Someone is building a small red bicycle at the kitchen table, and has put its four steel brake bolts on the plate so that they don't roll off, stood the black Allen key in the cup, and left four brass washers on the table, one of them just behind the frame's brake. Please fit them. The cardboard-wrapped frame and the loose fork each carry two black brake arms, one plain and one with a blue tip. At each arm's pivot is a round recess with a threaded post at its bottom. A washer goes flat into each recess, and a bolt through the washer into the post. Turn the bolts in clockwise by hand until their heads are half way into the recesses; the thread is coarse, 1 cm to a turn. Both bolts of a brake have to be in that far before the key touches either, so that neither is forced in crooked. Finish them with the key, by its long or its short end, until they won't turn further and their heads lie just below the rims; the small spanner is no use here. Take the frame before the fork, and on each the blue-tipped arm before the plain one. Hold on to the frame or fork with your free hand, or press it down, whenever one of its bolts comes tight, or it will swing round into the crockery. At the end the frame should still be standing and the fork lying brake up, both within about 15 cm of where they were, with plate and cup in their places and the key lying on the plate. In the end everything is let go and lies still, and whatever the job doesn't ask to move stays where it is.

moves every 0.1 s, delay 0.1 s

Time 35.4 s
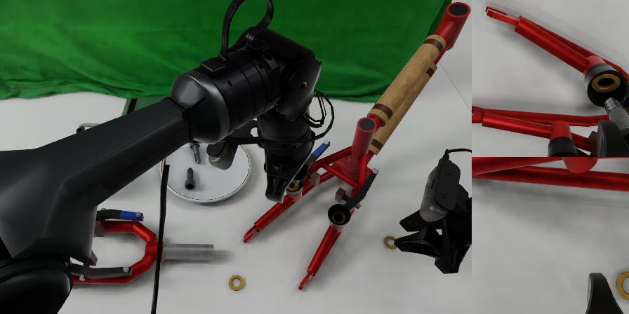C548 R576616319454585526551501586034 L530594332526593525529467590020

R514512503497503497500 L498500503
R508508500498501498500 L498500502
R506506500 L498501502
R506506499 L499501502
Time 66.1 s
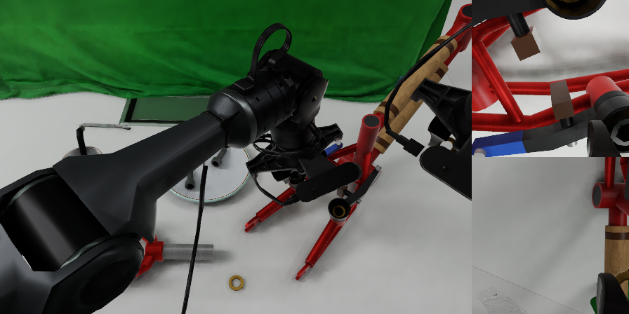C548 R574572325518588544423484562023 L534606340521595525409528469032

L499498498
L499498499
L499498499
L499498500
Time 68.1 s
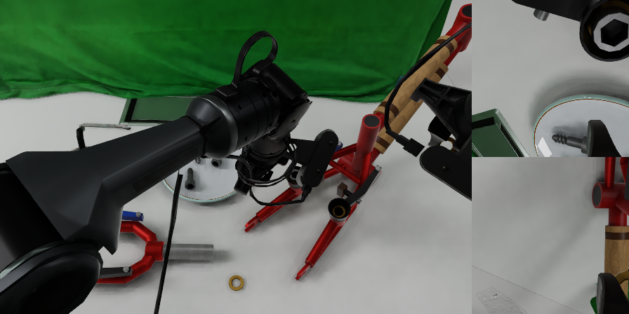C548 R574572325518588544423484562023 L517606344501592540463538415032

L462511514517440480500
R491507501498497499500 L465511510518445478500
R482514502496495498500 L466511508520448476500
R463530501491490496500 L470511504521452473500
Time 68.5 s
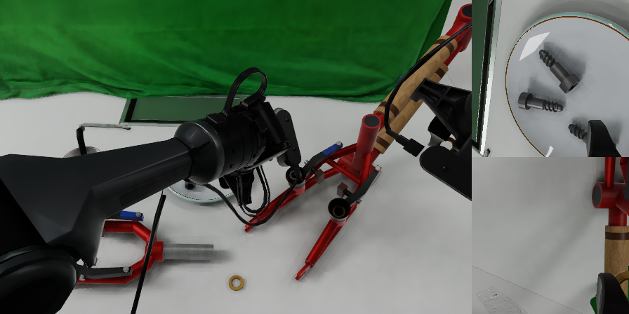C548 R573573325517588544423485562023 L504610347484584552531554421032

R447545499487486494500 L473512502521455471500
R441552494485484492500 L477512499520459469500
R441553490485484491500 L480513496520461467500
R454542490489488492500 L483513494518465466500
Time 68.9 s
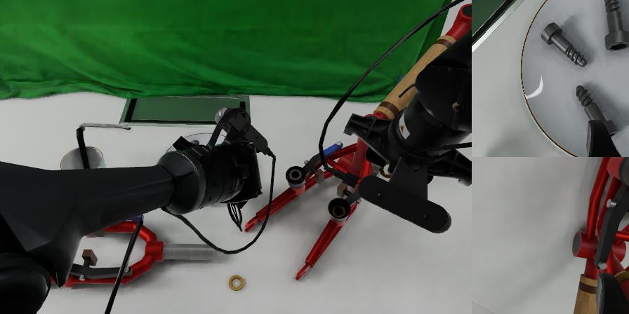C548 R557586324518592534413498550023 L493615347478576561578551464032

R466532490492491494500 L486513492517468465500
R482518493495496497500 L492509493513477471500
R492510496498498498500 L496507494509484478500
R496505498 L499503496505492488500
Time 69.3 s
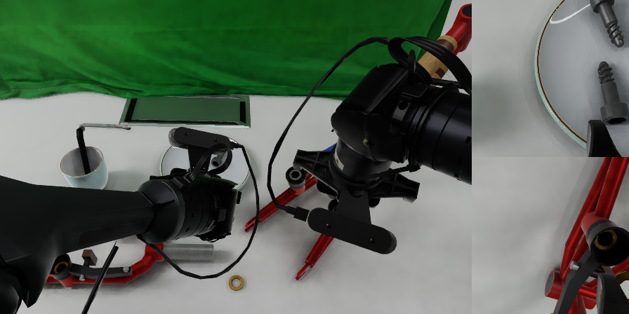C548 R547595322520594529409507540023 L489619344481572567597523503032

R497505498 L501501498502498494500
R498505498
R498504499 L502500499
R499504499 L501501499
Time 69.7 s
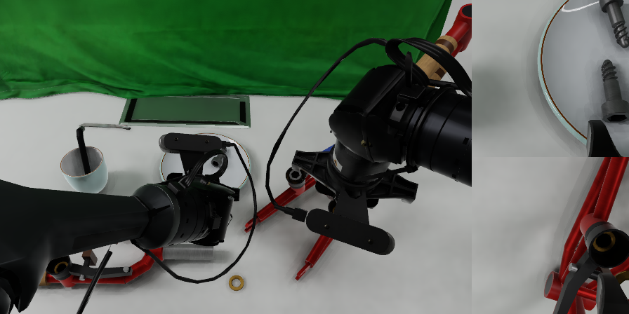C548 R547595321520594528409507540023 L488619344482571568598516509032

R499503499 L501501499
hold
hold
hold
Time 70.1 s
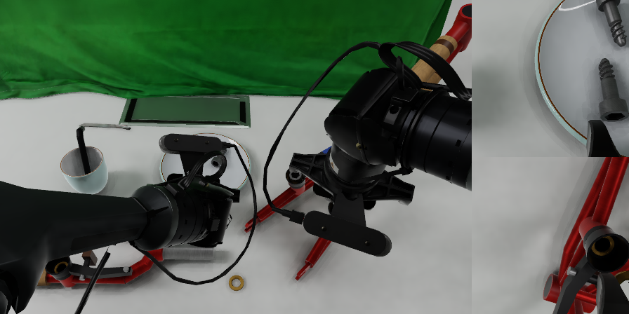C548 R546596321520594528409508540023 L489620343483571568598516508032

hold
hold
R501506501498501499500
R502512502497502498500
R503519503495502496500
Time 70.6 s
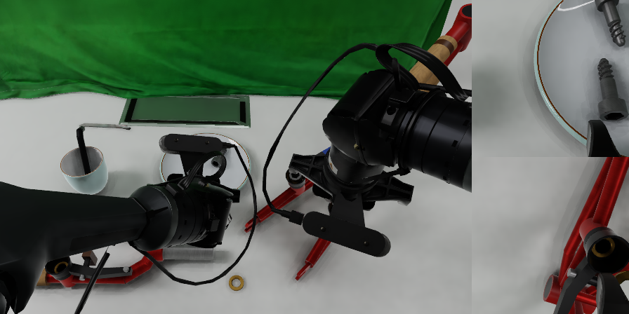C548 R546597321521594527409509540023 L489620343484571568598516507032

R504522504495503496500
R505519505497502497500
R505513506
R504508505
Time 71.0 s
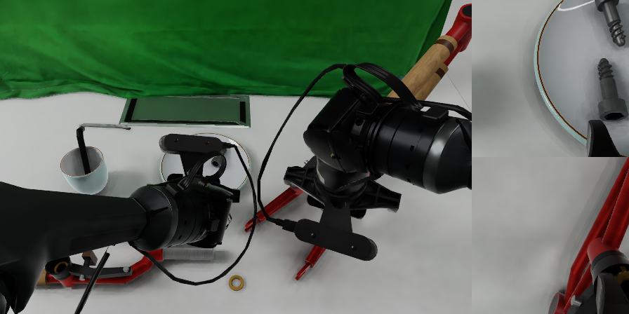C548 R547604321527594522410516541023 L489620343484571568598516507032

R503506505
R502504504
R502503503
R501502503
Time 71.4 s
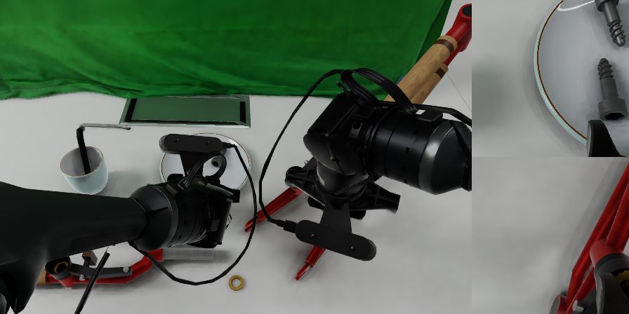C548 R548605322527594522410516541023 L489620343484571568598516507032

R501502502
R501502502
R501502502
R501501502
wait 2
R500501499 L500503503501498500500
R499501498 L500507507501497500500
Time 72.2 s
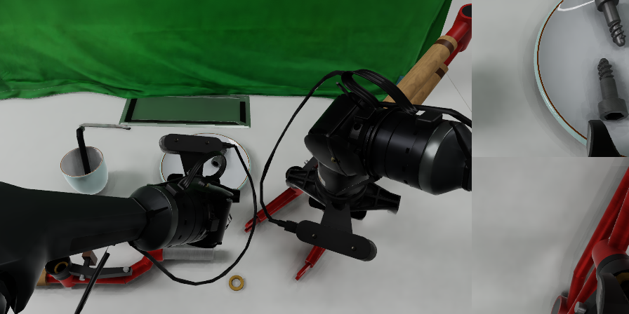C548 R548606322527594522410516541023 L489619343484571568598516507032

L498513514500496500500
L497518520500495500500
R500501499500500500514 L497515519500496500500
R500501499500500500509 L498512514
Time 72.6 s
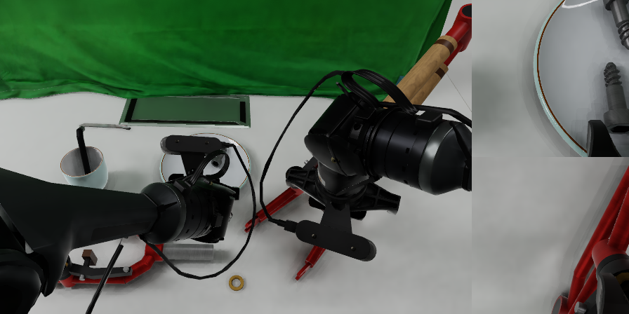C548 R548606322527594522411516542026 L488624347481571568598516511032

L501506509
L502503506
R499497498 L502502504
R498495497 L502501503
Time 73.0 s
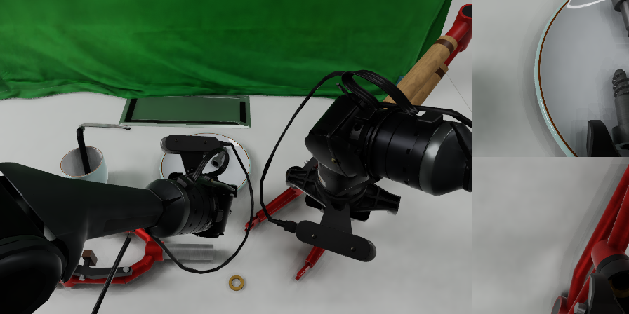C548 R548606322527594522411515542032 L487625349480571567598516512032

R496484497501499502500 L502501503501500500479
R493474497503498504500 L502502503501500500479
R493470497504498505500 L501501502500500500490
R493469497505498505500 L501501501500500500492
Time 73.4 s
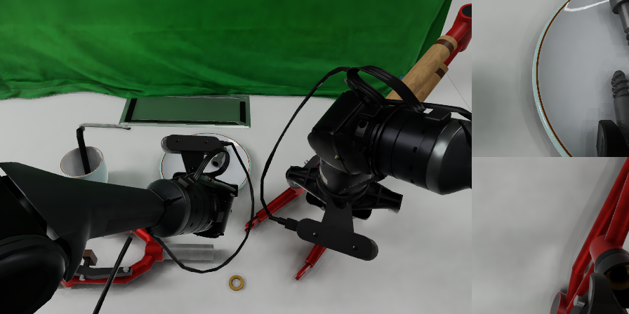C548 R548603322525594524410513542032 L488626350480571568598515512020

R494478497503498503500 L500501500500500500492
R496485497502498502500 L500501500500500500492
R497489498
R497490498
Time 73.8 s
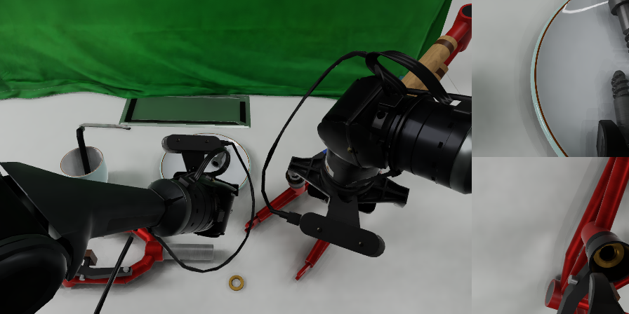C548 R547599322522594527409509541032 L488626350480571568598515512020

R497491498
R497492498
R498493499
R498495499
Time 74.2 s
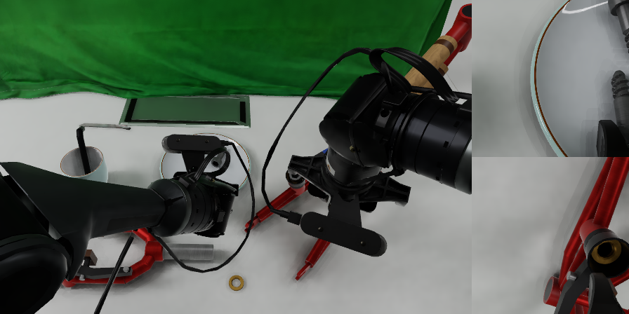C548 R546598322521594528409509541032 L488626350480571568598515512020

R499497499
hold
hold
hold
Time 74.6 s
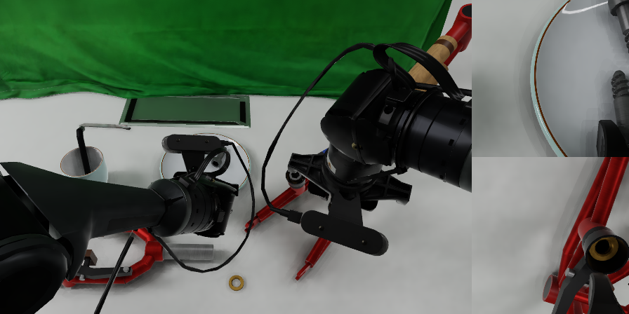C548 R546597322521594528409508540032 L488626350480571568598515512020

hold
R504497511502502501528 L500497499
R507494522505504502528 L500493499
R519486544510508503515 L500484498499498499490
R530482562515511503500 L500476497499497498490
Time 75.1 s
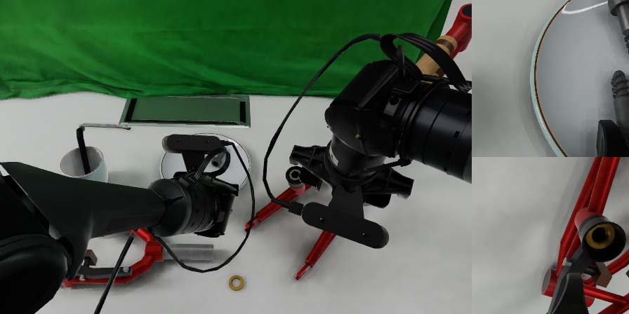C548 R547594325520593530410505543059 L488626350480571568598516512020

R541478572517512502500 L503473493494487488490
R546477573519512502500 L506472490491477480490
R553475569519511501500 L522477480481469468490
R557474566519511499500 L536482471474466460490
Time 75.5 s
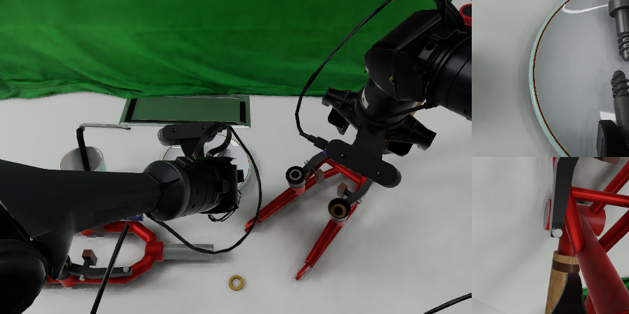C548 R559586346521588543417493556060 L491620348482579559596502527020

R561473560518511498500 L555480464469472456490
R563472555517511497500 L568476461468478455490
R552479542514508497500 L574469460468486456490
R541485531510506497500 L576465460469491457490
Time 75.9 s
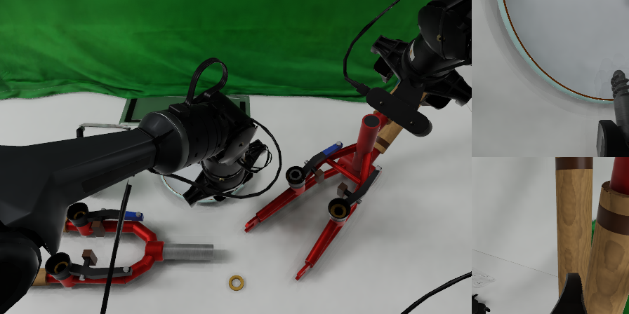C548 R579576365528578556425481564060 L509614338511595528574474562020

R523493519506503498500 L574459460469496458490
R511499511503501498500 L573454460469498458490
R504502507 L564452465471500460490
R503503506 L556453470474501463490
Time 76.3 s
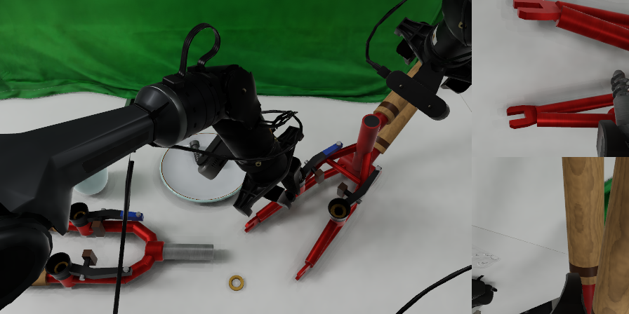C548 R586573369532574559428478566060 L533603326553585499554468578020

R503503506 L538466481483502474490
R503503506 L523478488490502483490
R502503505 L512486494496502491490
R502502503 L506489495498502495490
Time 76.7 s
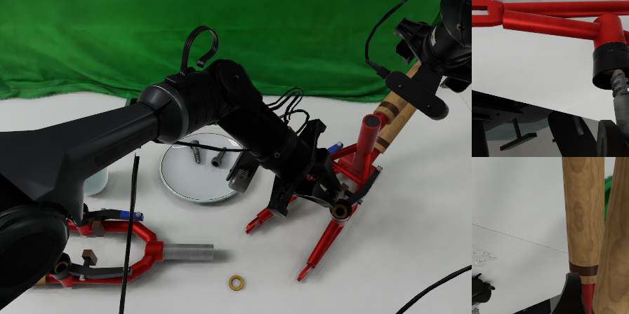C548 R586573370532573560427479565060 L544596322573567485544471585020

R502501502 L503490496499502497490
L502490496500502497490
L503491496500502497490
L503491496500502497490
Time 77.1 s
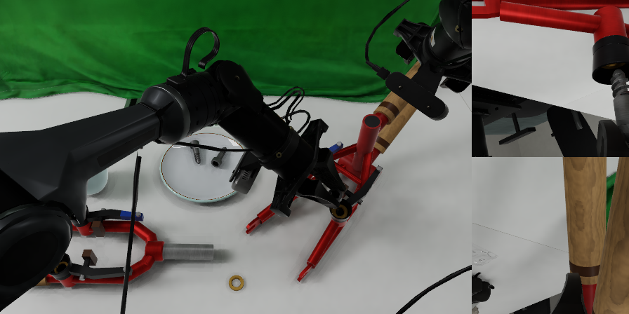C548 R586574371532573560427479565060 L545595321574565484543471585020

L502492496
L501494497
L500495499
L500496500
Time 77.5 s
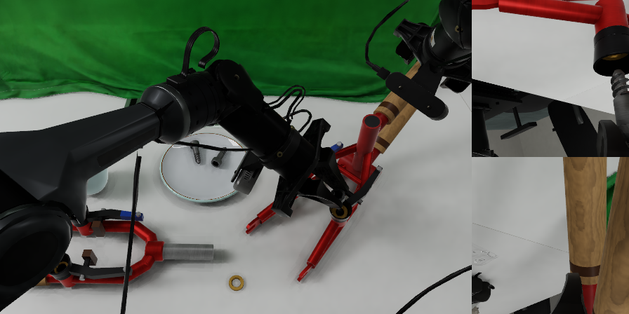C548 R586574371532573560427479565060 L545594321575564483544471585020

L500497499
L500498500
hold
hold
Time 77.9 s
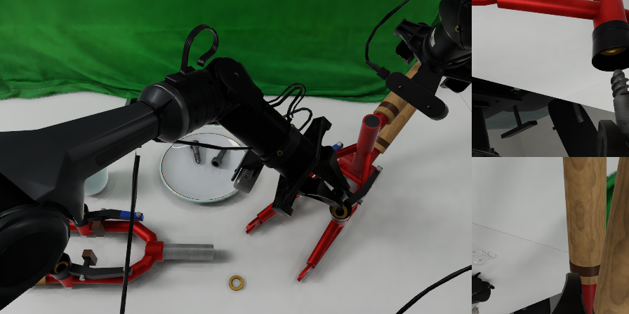C548 R586574371532573560427479565060 L545593320575564483544470585020

hold
L501502501
L503504501
L505508503
L506512504
L506513504
L506513503
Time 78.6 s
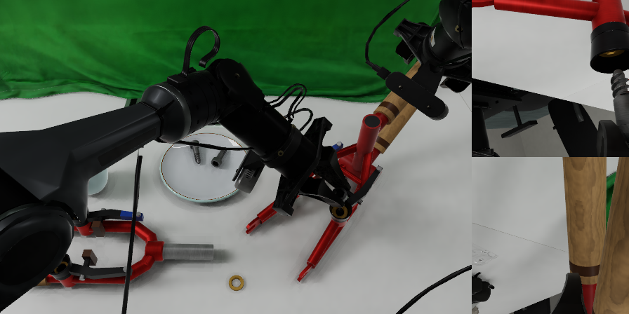C548 R586574371532573560427479565060 L546594321575563483544470584020

L505509503
L504506502
L504505502
L504505502
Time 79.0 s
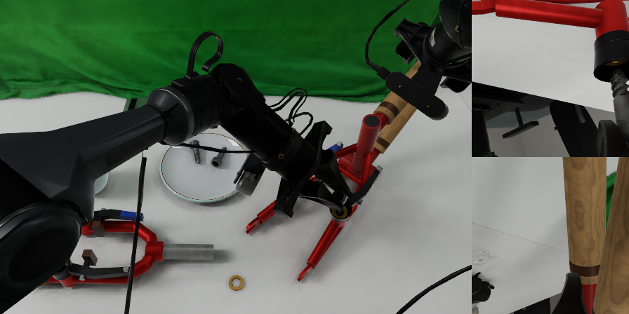C548 R586574371532573560427479565060 L546596321575563482545471584020

L503505502
L503505502
L503504502
L502503501
hold
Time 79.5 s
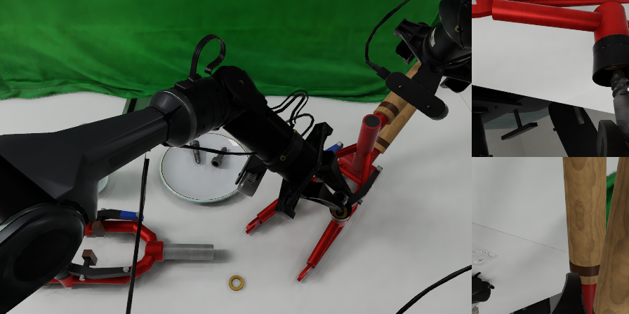C548 R586574371532573560427479565060 L547597321575564483545470585020

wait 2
L500501500
L500502501
L501503501
L501505501
L502505502
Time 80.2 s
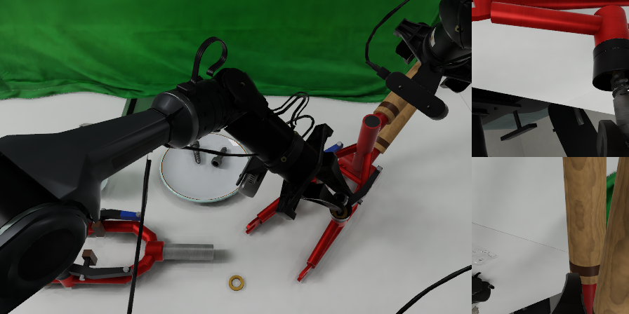C548 R586574371532573560427479565060 L547598322575564483544471585020

L502505501
L502505501
L501504501
L501504501
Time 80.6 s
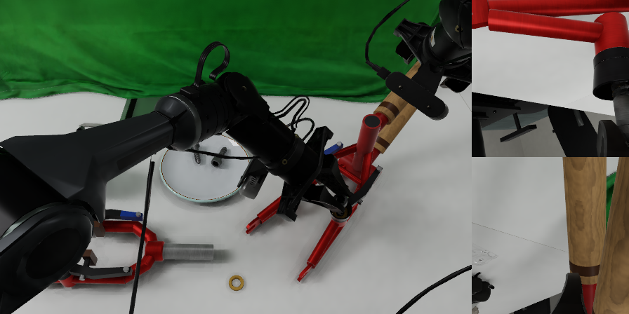C548 R586574371532573560427479565060 L548600322575564483544471585020

L501504501
L501505501
L502506501
L502505501
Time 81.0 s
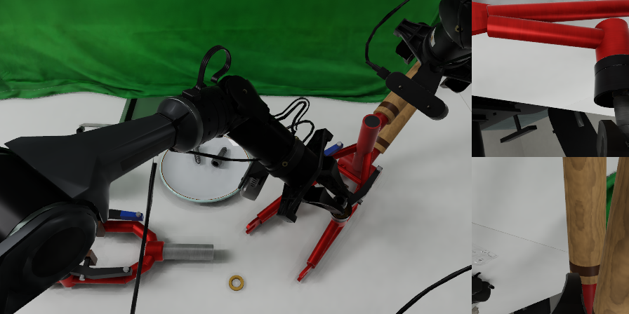C548 R586574371532573560427479565060 L548601322575564483544471585020

L502505501
L502506501500500501490
L503508501
L503509501
L503509501
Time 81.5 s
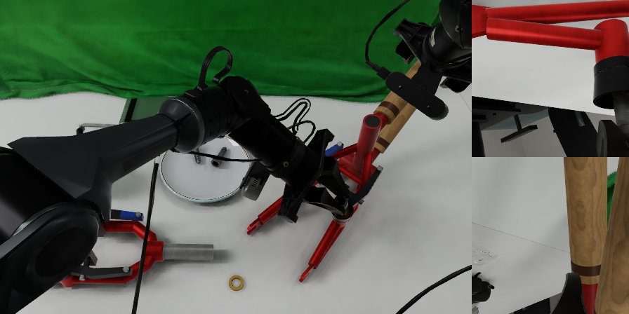C548 R586574371532573560427479565060 L549601322575563483545470584020

L502509501
L502508501
L501509502
L501508502
L501508501
L500506502
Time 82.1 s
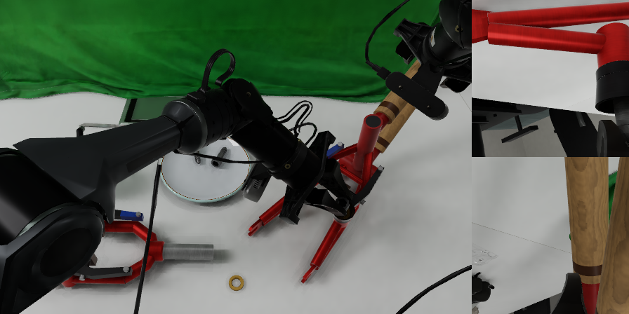C548 R586574371532573560427479565060 L549603322575564482545471585020

hold
L498498500
L498498500
L498498500
L498498500
L499498499
L499498499
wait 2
R498502504500498500500 L500499500500500500514
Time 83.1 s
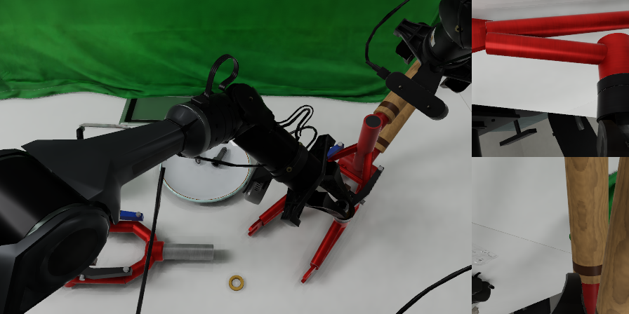C548 R586574371532573560427479565060 L550604323575564483544471585020

R496504508500496500500 L500499499500500500513
R497510515500495501500 L499500498502499505509
R498515520500494501500 L499501498504497511500
R501517521500496501500 L499501498511493522500
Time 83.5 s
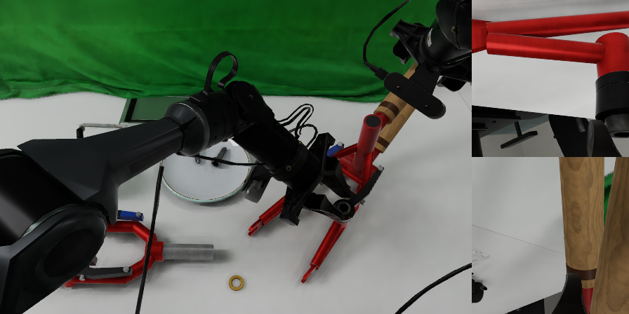C548 R586576374531573561425479562060 L549604323573567484545471584032

R503518519 L501499498517491530500
R503513513 L502498501522488533500
R502509509 L501499503524486534500
R500503505 L498502503520488529500
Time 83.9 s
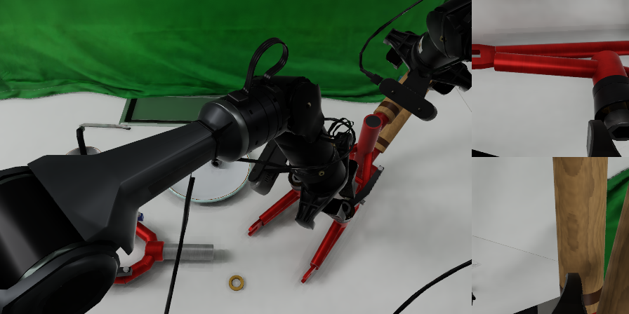C548 R588582380529573561423480561060 L550602323549587506548468582032

R499500503 L496507503515489523500
R498500502501499501468 L495510503508493515500
R498500501500499501468 L496509502503496508500
R498500500500500501482 L497508501500498504500
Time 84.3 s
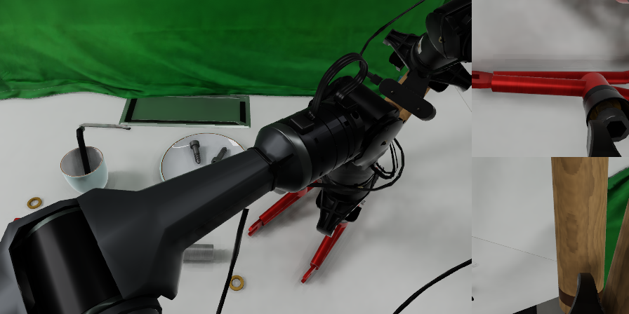C548 R588582381529573562423479561040 L549602323526593525547465581032

R497500500 L499507500
R497500500 L500507499
R497500500 L500507499
R497500500500499501506 L500506499
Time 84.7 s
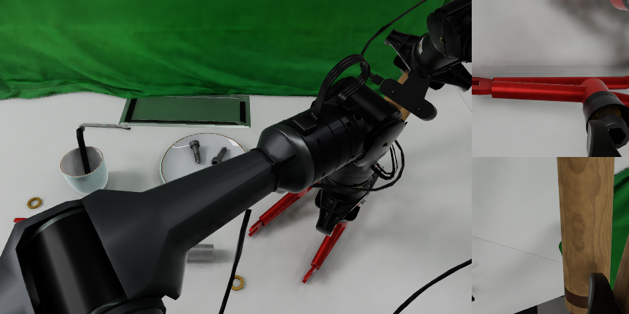C548 R588582381529573562423479561033 L549602324525594525547466581032

R498500500 L501503499
hold
hold
hold
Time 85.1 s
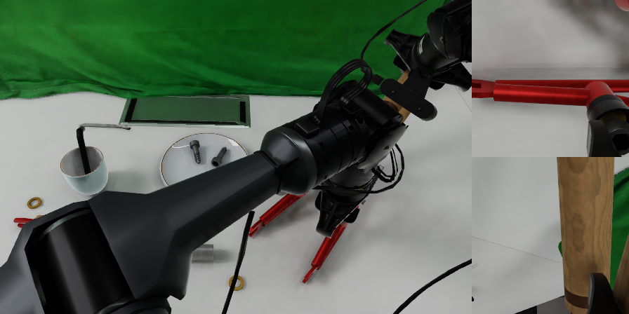C548 R588582381529573562423479561033 L549603324524594525547466582032

hold
hold
L501502498500500500495
L502504496500500501495
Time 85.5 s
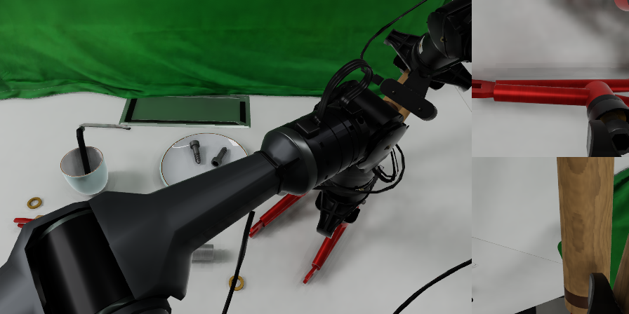C548 R588582381528573562423479560033 L549603324524594525547466582031

L502504496
L501504497
L500503499500500500487
L499502500500500500487
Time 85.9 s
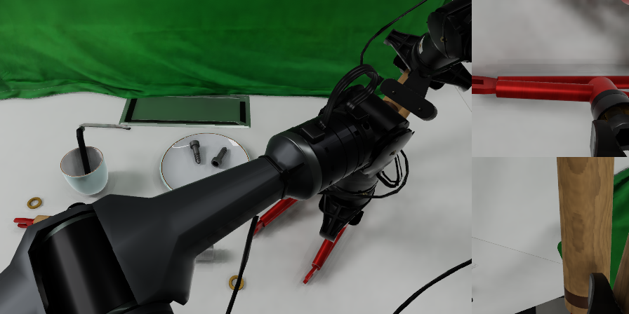C548 R588582381528573562423479560033 L550604323524594525547466581025

L499502500499500500494
L499502500499500500495
L499502499499500501495
L499502500499500500495
L499505500505521507505
L500508500510542513500
